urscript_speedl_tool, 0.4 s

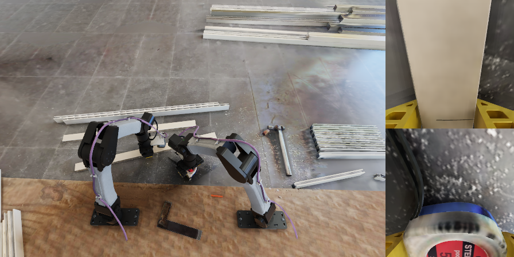R -27 907 387, 1 100 -1, 79 0 61, 70. L -252 914 493, 0 100 -1, 25 0 -97, 40. Camera 910, -1 82 57, 100 2 0

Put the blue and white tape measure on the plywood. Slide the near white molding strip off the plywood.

speedl(in_tool([-0.002, 0.000, -0.070, 0.00, 0.00, 0.00]), a=5) # right
rq_move(175) # right
speedl(in_tool([0.000, 0.001, -0.018, 0.00, 0.00, 0.00]), a=5) # left
rq_move(255) # left
